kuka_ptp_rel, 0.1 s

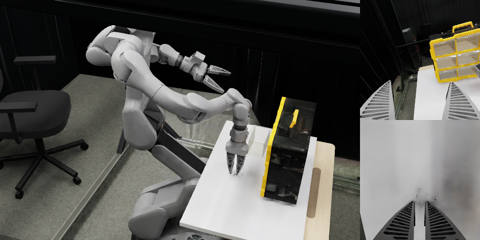R joints -23 -16 -91 -80 0 -76 62, 214 -70 20, -2 -11 -99, 99 -17 -1, 22. L joints 155 -18 -3 -168 27 20 -27, 111 256 309, 93 -1 -37, -11 -96 -26, 119. Base. Camera 290 -1589 1340, -18 81 -56, 98 22 0

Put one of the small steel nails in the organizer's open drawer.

R: PTP_REL {A1 0.23, A2 0.07, A3 -0.10, A4 0.15, A5 0.35, A6 0.09, A7 -0.30}
R: GRIP(23.0)
